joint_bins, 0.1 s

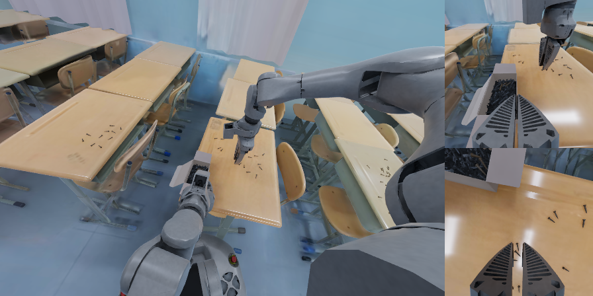R joints 51 -53 -126 -103 39 -50 44, 487 -280 29, 0 0 -100, 98 -21 0, 21. L joints 82 1 44 -138 16 58 10, 380 -104 56, 73 -34 -60, -43 -90 0, 2. Base. Head -18 48. Camera 54 8 613, 63 -29 -72, -25 -95 16

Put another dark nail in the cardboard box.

127 128 128 128 128 128 127 48 128 128 128 128 128 128 128 0 128 128 128 128 128
